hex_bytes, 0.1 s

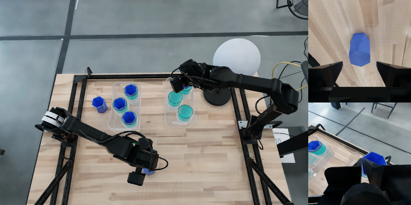R 133 794 522, -34 71 62, 86 -4 51, 4. L -41 901 130, 31 95 -7, 23 0 97, 76. Camera 1018, -1 90 43, 100 1 0

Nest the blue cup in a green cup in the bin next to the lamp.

7A38008727CE7F982FFFF80C7FE8538008118000DC
